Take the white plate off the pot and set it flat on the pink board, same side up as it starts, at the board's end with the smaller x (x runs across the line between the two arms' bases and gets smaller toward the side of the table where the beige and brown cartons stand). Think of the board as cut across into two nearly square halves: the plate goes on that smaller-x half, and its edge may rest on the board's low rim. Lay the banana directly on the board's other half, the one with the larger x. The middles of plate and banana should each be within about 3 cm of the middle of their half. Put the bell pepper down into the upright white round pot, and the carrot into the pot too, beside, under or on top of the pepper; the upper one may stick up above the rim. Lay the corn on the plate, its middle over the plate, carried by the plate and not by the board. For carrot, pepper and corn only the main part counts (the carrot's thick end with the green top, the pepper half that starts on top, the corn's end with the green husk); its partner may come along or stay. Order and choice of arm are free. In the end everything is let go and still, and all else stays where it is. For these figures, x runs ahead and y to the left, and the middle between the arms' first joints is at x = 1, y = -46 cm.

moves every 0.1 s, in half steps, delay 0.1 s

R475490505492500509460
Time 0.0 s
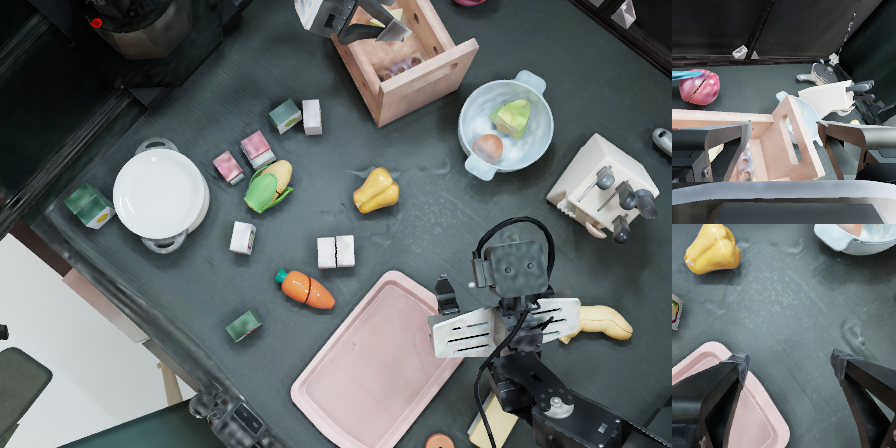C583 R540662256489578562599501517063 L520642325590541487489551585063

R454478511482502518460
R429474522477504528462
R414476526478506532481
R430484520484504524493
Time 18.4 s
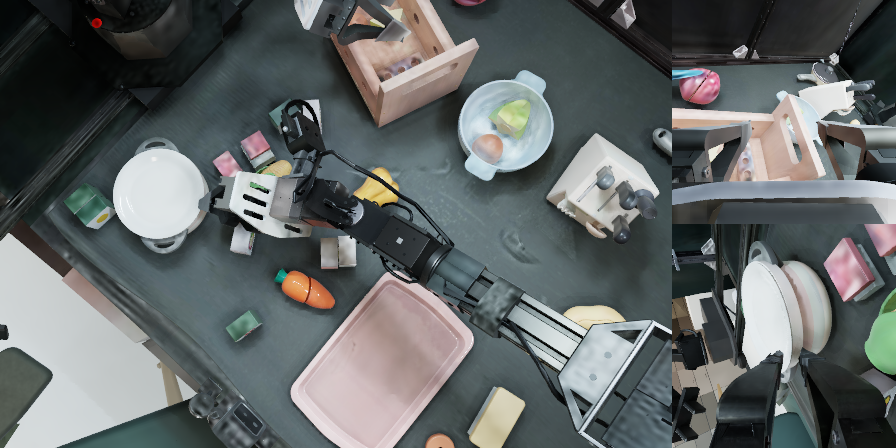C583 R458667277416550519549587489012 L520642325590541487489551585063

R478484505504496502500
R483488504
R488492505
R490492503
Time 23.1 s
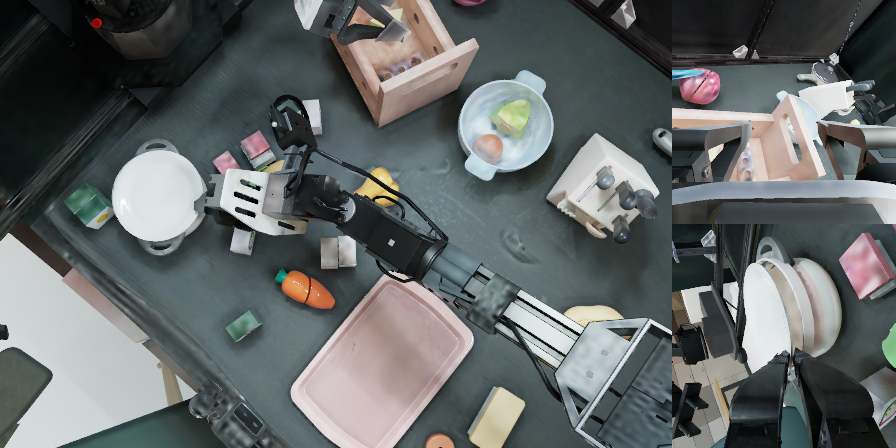C583 R457665277416551516550586490002 L520642325590541487489551585063

R494456502505500506500
R494452505505500506500
R495454504505500506500
R494452502505500506500
R493452504507500508500
R495456507505502506500
R494454502505500506500
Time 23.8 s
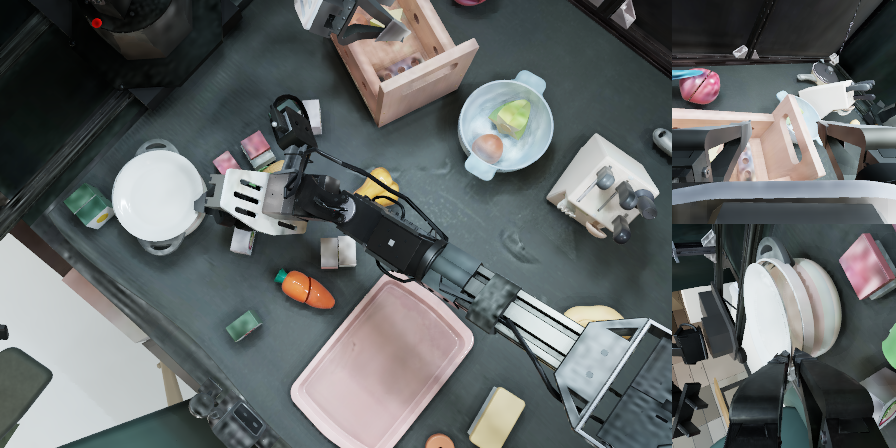C583 R457665277416551516550586490002 L520642325590541487489551585063

R494454502505500506500
R495456504505502506500
R497456505505502506500
R494456502505500506500
R493454501505500506500
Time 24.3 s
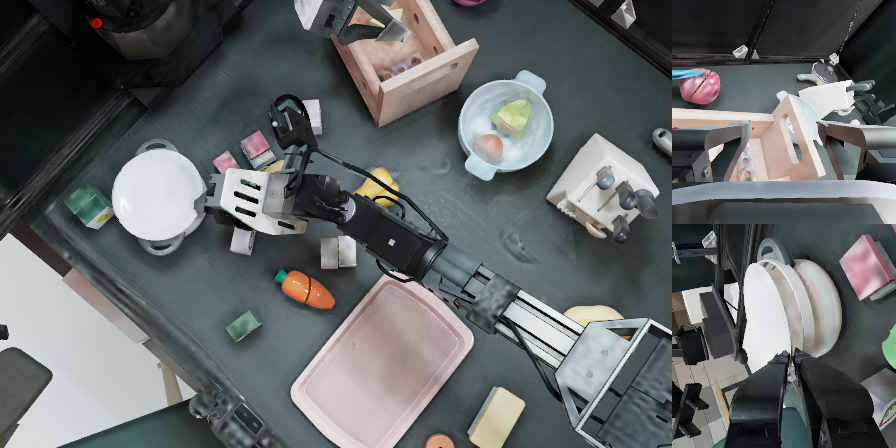C583 R457665277416551517550586490002 L520642325590541487489551585063

R494456502505500506500
R494456502505500506500
R494456502505500506500
R494456502505500506500
R500500500500500500500
R500500500
R499496498
R500494503
R499496498
R500462497500492500490
R502430496500486500499
R526408478506474500500
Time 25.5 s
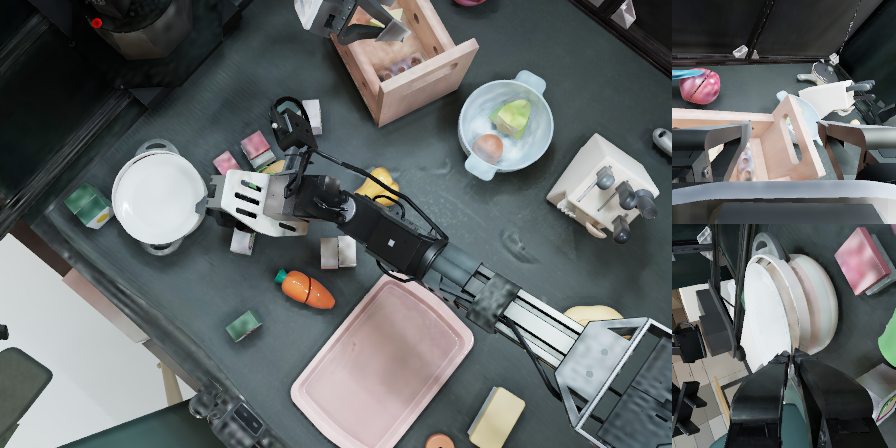C583 R458665275416554511552584489002 L520642325590541487489551585063

R552388463508468503500
R565410452507470505500
R566448448505474503500
R564472448504476505500
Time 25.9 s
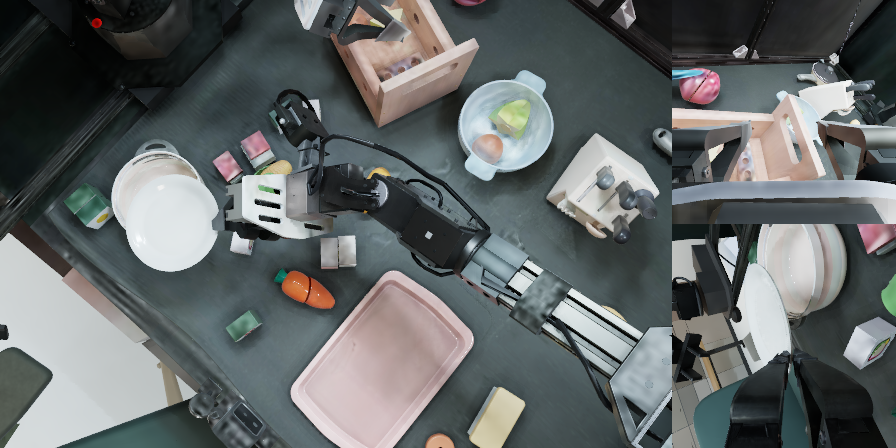C583 R468656267416554497554584501002 L520642325590541487489551585063

R561480445503476503500
R561480445501476504500
R562482449503476503500
R538480467501486504500
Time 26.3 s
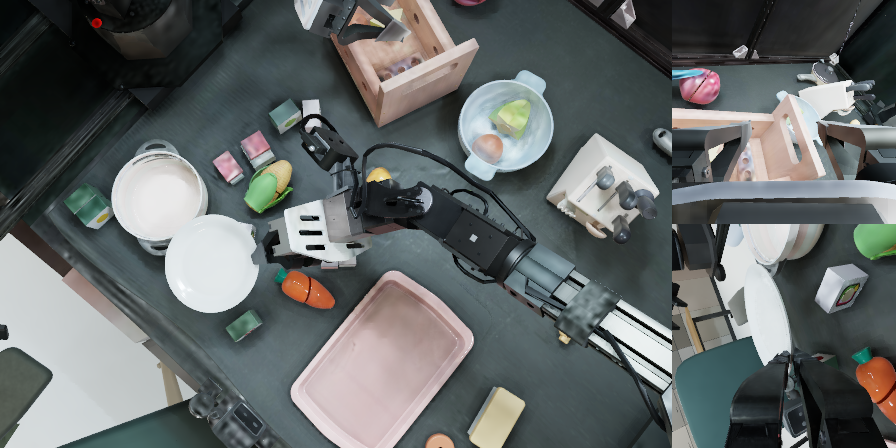C583 R478658258418555485554584509002 L520642325590541487489551585063

R538482467501486504500
R549486458503482503500
R559490452503478503500
R539484469503486503500
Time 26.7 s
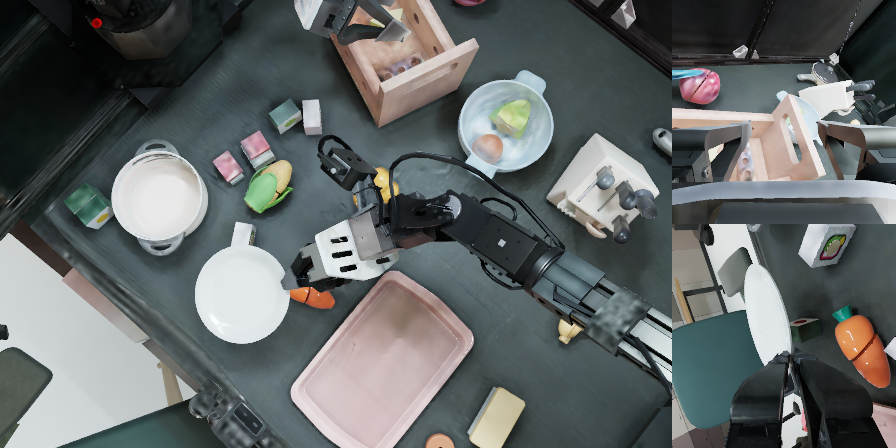C583 R486659251420555475553584515002 L520642325590541487489551585063

R542488469503486503500
R550492460504482502500
R559496449501476502500
R538490467503484503500
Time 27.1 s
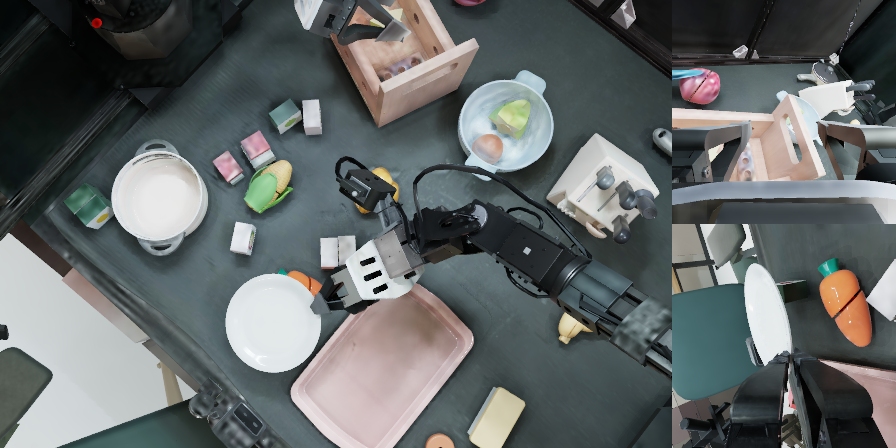C583 R494661244424555467551583521002 L520642325590541487489551585063

R541494465503484503500
R549498458504482502500
R559502449503478500500
R541496468501484502500
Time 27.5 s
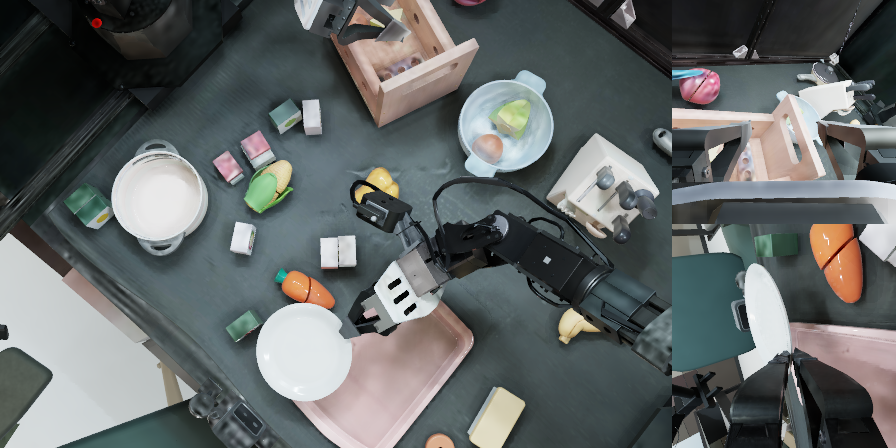C583 R504663235429556457548583529002 L520642325590541487489551585063

R539504469501484502500
R545516464503480500500
R552524456500478500500
R541532465500482500500
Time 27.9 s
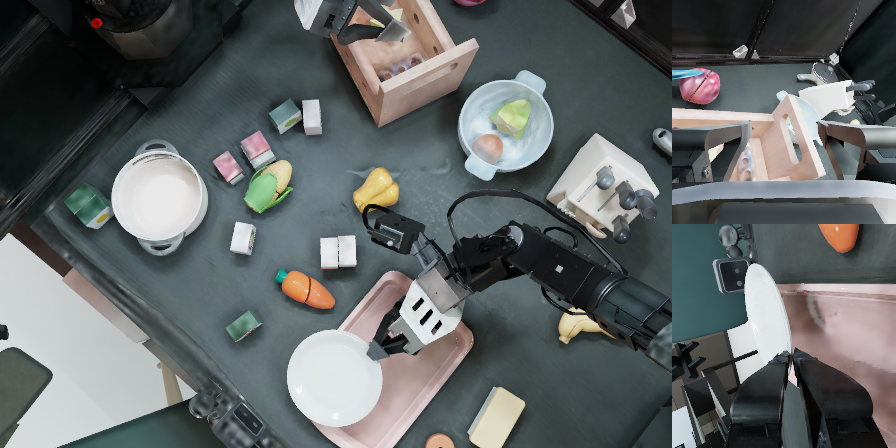C583 R511666230434557450545582534002 L520642325590541487489551585063

R529536475500486500500
R521540482499488498500
R518538484499490498500
R512526490499494498500
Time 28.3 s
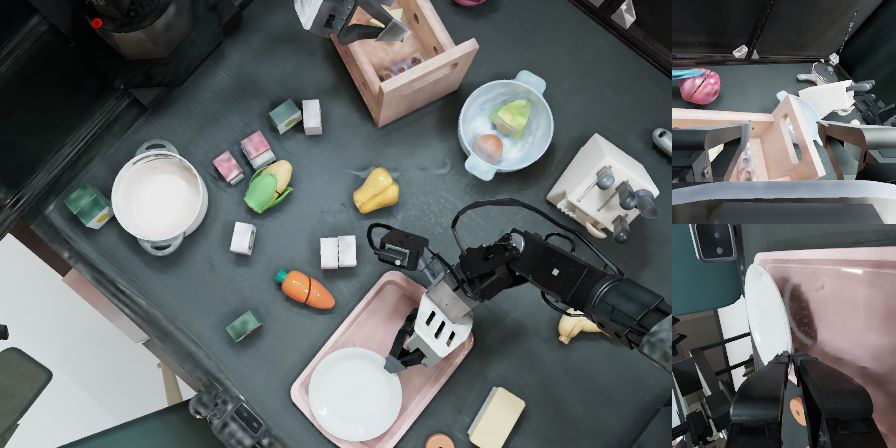C583 R516672225440557444541582539002 L520642325590541487489551585063

R508522493
R505522496
R503524497
R503522497
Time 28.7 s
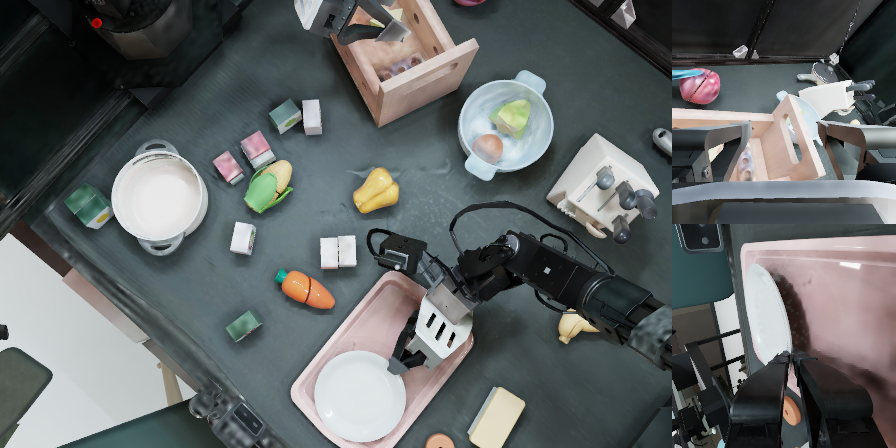C583 R516675225441557443541582540002 L520642325590541487489551585063

R502520499
R502522499
R500518497
R500514497
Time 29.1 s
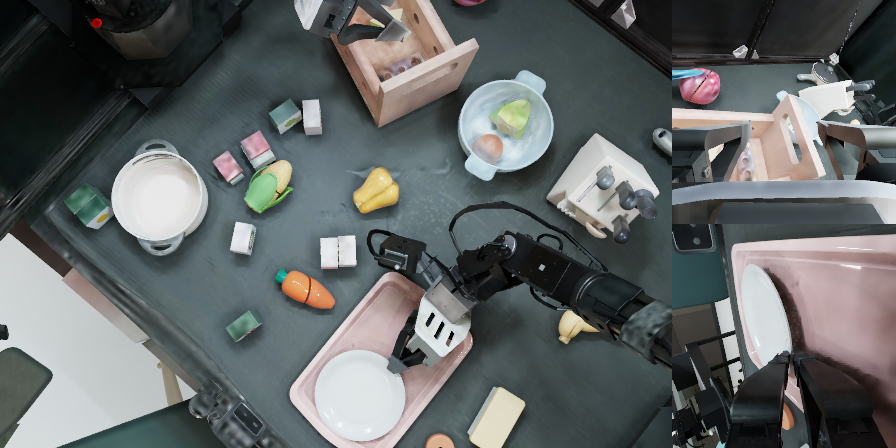C583 R516677225440557443541582539002 L520642325590541487489551585063

R502510496
R502508496
R500506497
R502508496
R500508497
R502508496
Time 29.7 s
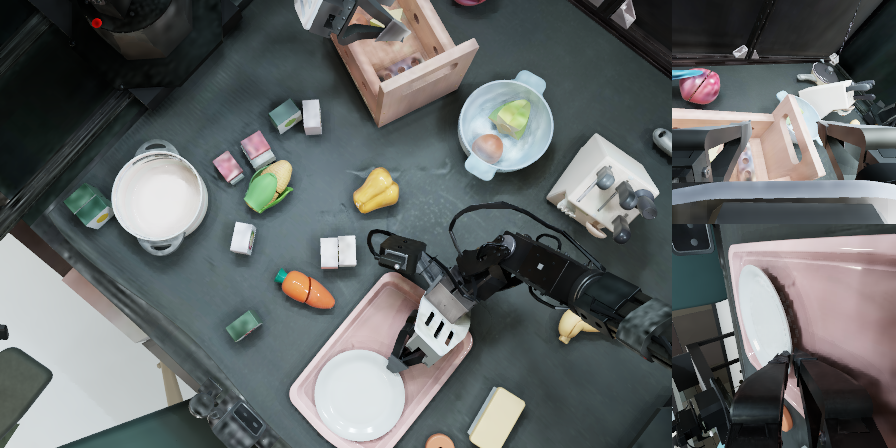C583 R516678225440557443541582539002 L520642325590541487489551585063

R502504499
R503504497
R502504496
R502504496
R502504496
R503504497
R502504496
R502504496
R502502496
R503502497
hold
R502494496
R502486496
R502486496500500500514
R500486497501500502512
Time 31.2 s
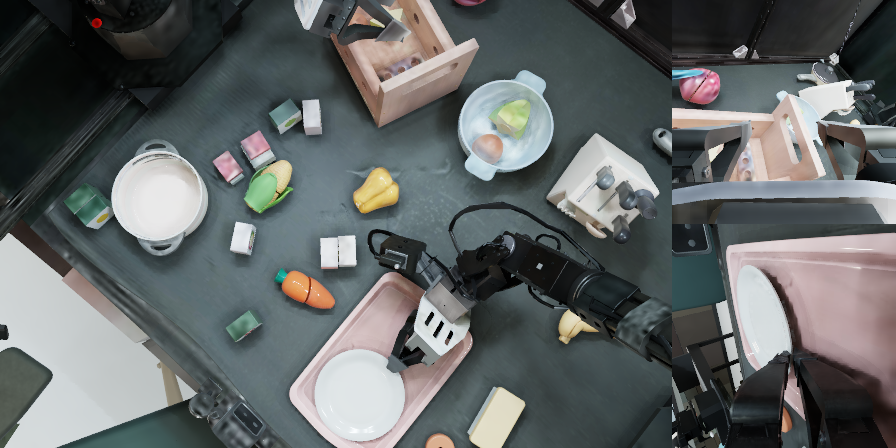C583 R517678225441557443542582539004 L520642325590541487489551585063

R499486498500500503508
R497484500
R497486500
R499486498
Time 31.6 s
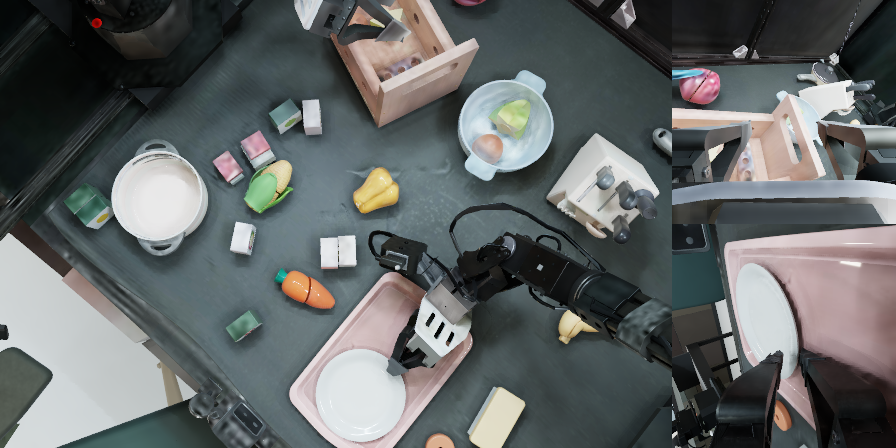C583 R517678225441557443542582538012 L520642325590541487489551585063

R505488506512498490500
R513490515524500479500
R521462524521498485500
R525434523512498495500
R538424526515488495540
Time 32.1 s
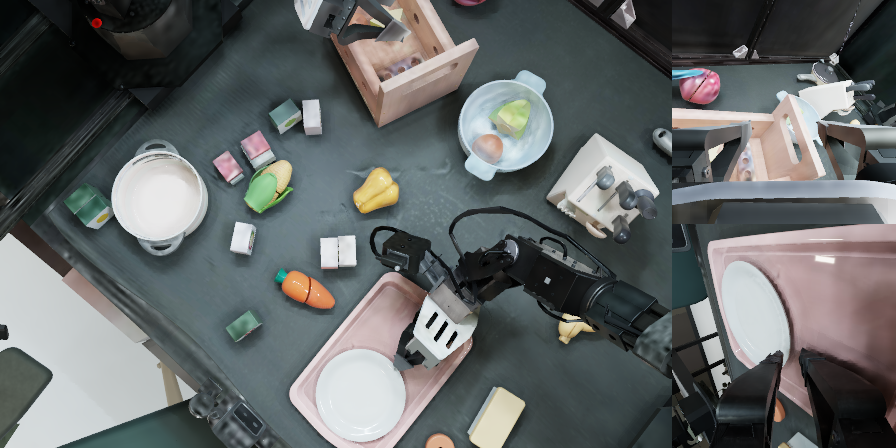C583 R521675227448568448550574546012 L520642325590541487489551585063

R547422533523480493540
R560434533530474492526
R566444531533472493508
R544462523523482496500
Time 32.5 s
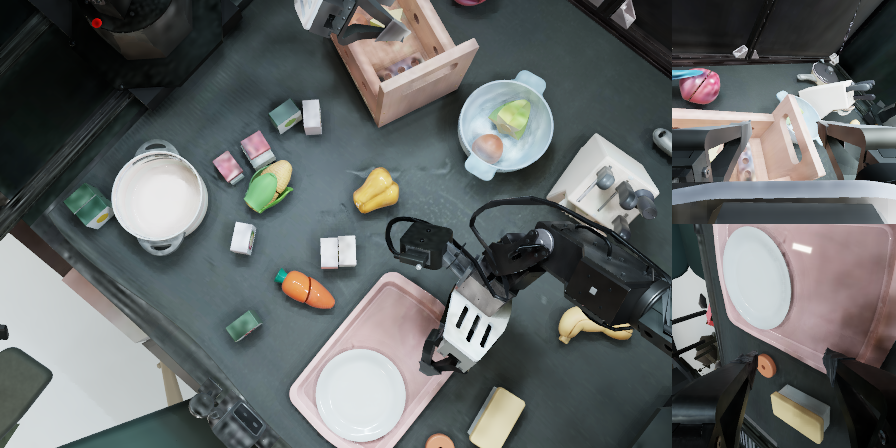C583 R531666231460578451546563563052 L520642325590541487489551585063

R549470521523482496500
R562476518526478493500
R549480514519484494500
R554484511519484494500
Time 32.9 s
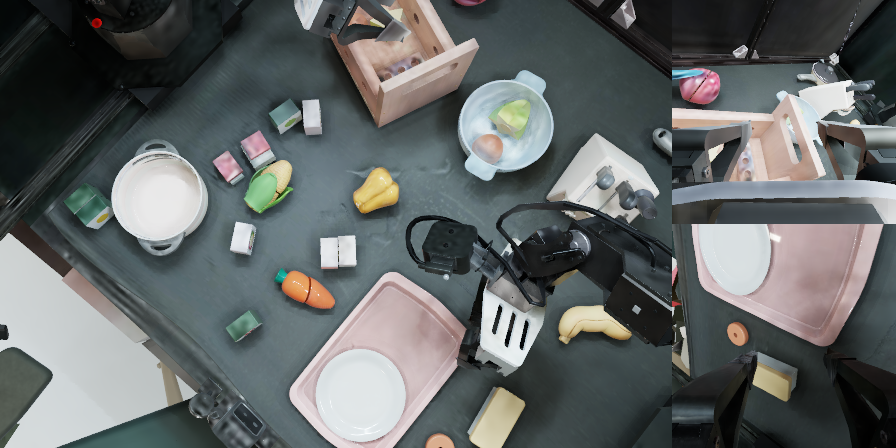C583 R539663234467584457540553574052 L520642325590541487489551585063

R569490509525478492500
R553490510519484494500
R557490509520484493500
R570492511523480490500
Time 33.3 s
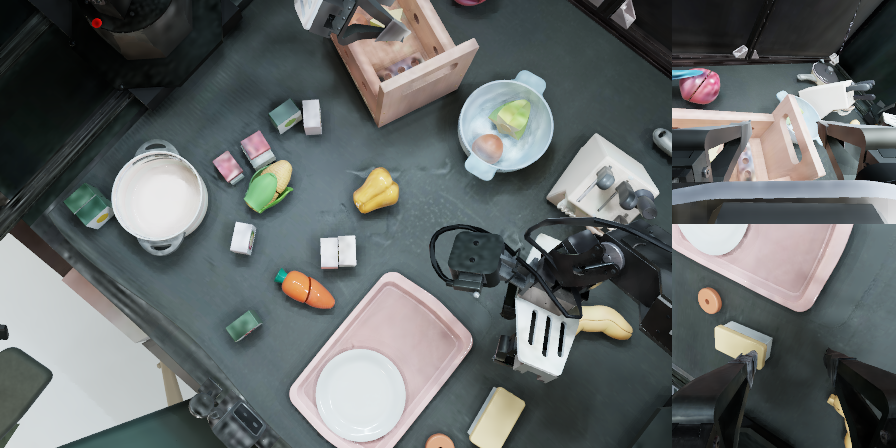C583 R549662235476590463533543584052 L520642325590541487489551585063

R550492510519484494500
R557494511520484493500
R569494509523480490500
R552494508518486493500
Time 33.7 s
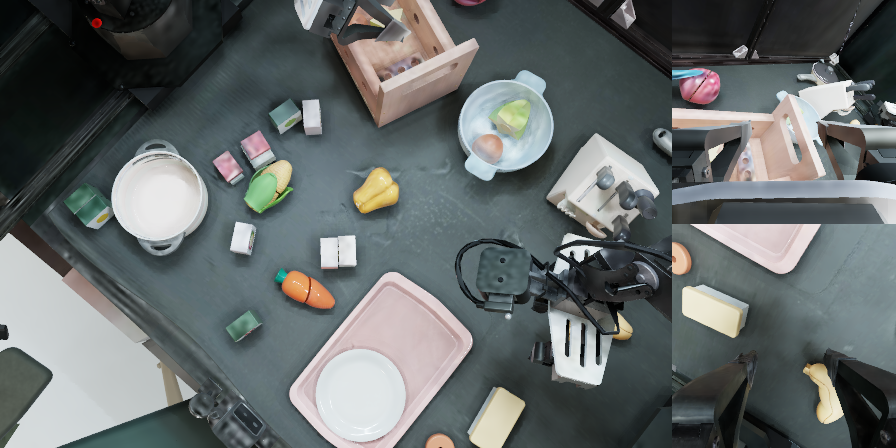C583 R561661237486596474522528593052 L520642325590541487489551585063

R556496510520484493500
R567498511522478492500
R555498508518486493500
R549502508516488494500
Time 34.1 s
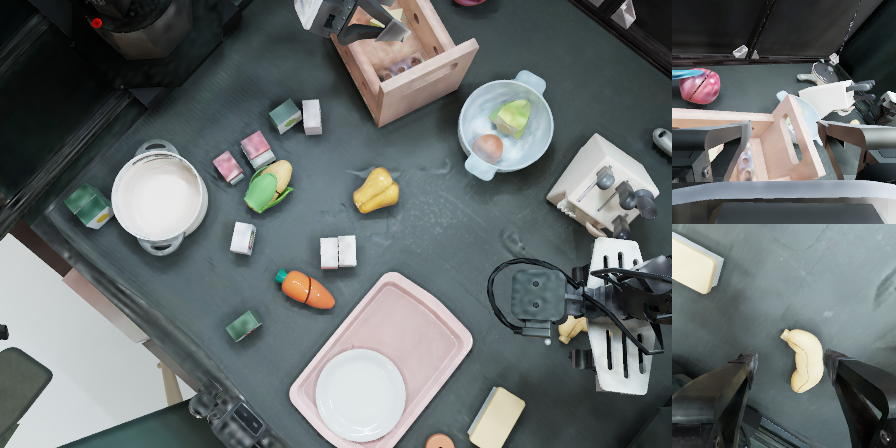C583 R571661238493599484512516598052 L520642325590541487489551585063

R548506506518486493500
R549506508518486493500
R538506507513490494500
R527512503510494497500
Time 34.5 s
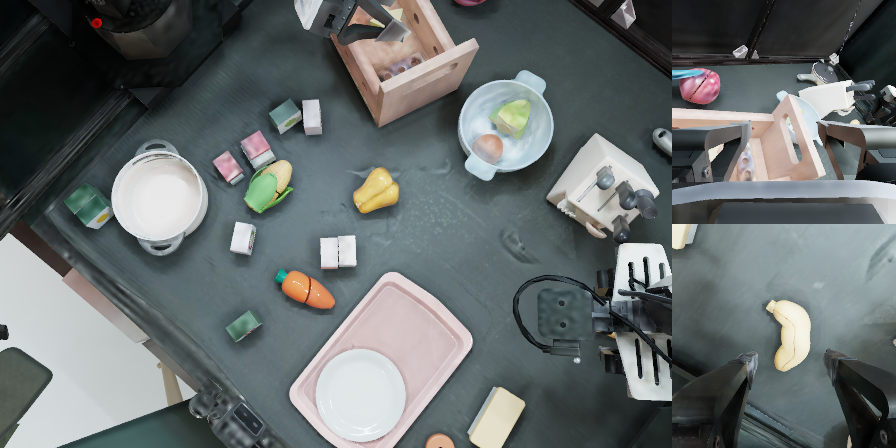C583 R578662239498600492504508600052 L520642325590541487489551585063

R518518503506496498500
R513518502506496498500
R511518501506496498500
R511516501504496499500
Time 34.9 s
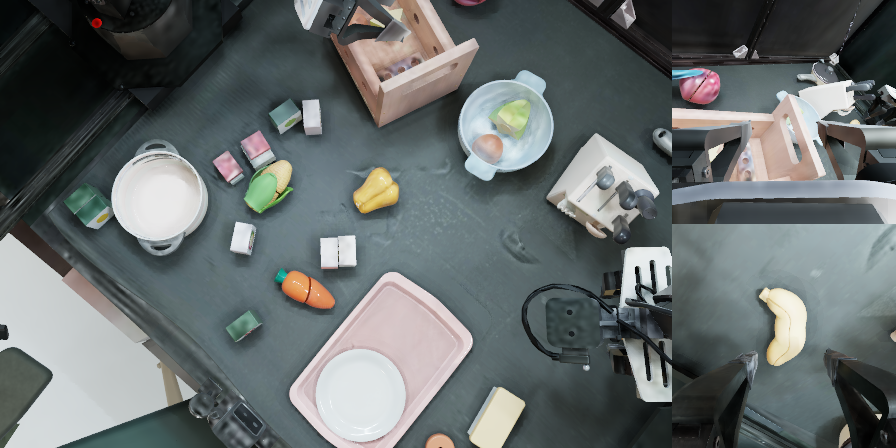C583 R581665240500600497499503600052 L520642325590541487489551585063

R510516502504498499500
R510516499503498497500
R508514501
R504508499
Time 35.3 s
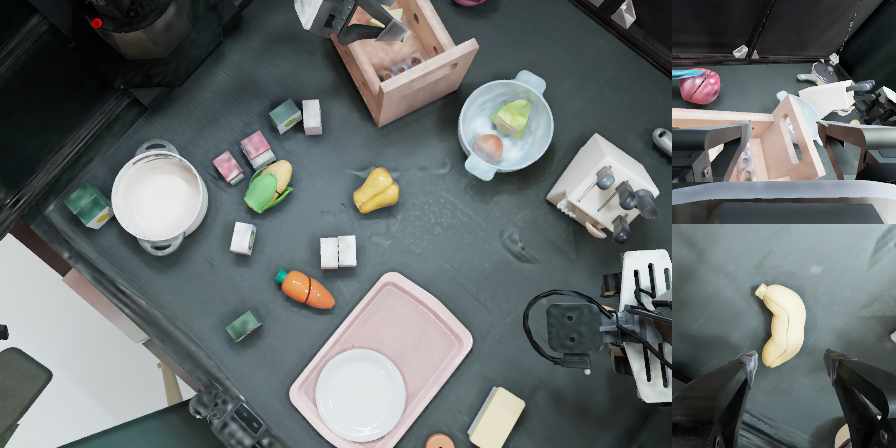C583 R582667240500600500497500600052 L520642325590541487489551585063

R503506497
R503506497
R503506497
R503506497
R503504497
R503506497
R502504499
R502504499
R502504499
R502504499
R502504499
R503506497
R502504499
R503524497
R506542498
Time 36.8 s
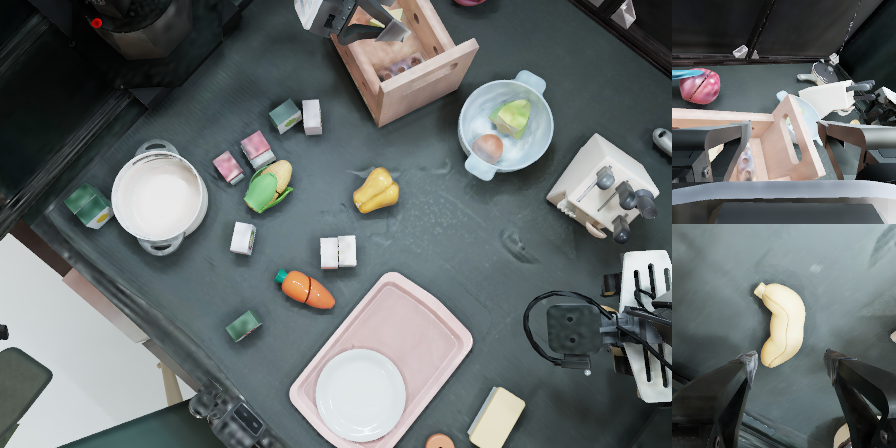C583 R582668240500600501496499600052 L520642325590541487489551585063

R506538498
R507536496
R505534496
R505534496
